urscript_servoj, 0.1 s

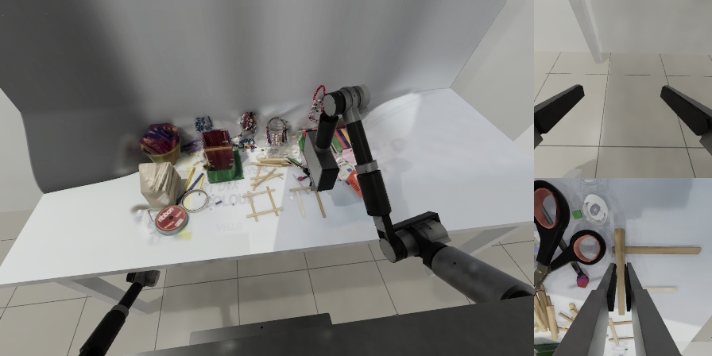R joints 141 -93 -103 -81 10 131 105, 563 -202 32, 0 0 -100, -100 -4 0, 7. L joints -93 -98 87 -51 27 6 -20, 654 411 -385, 75 0 -66, 0 -100 1, 82. Torso joints 407. Base. Head -7 50. Camera 143 -9 611, 63 -7 -77, -12 -99 0
servoj([2.4532, -1.6282, -1.7930, -1.4140, 0.1712, 2.2791, 1.8331]) # right
rq_move(232) # right
servoj([-1.6238, -1.7045, 1.5132, -0.8971, 0.4785, 0.1046, -0.3520]) # left
rq_move(0) # left
set_torso([0.407])
set_base([0.000, 0.000, 0.0000])
set_head([-0.1221, 0.8717])

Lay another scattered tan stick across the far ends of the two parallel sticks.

servoj([2.4414, -1.6243, -1.7919, -1.4264, 0.1712, 2.2791, 1.8372]) # right
rq_move(255) # right
set_base([0.000, 0.000, 0.0001])
set_head([-0.1209, 0.8705])
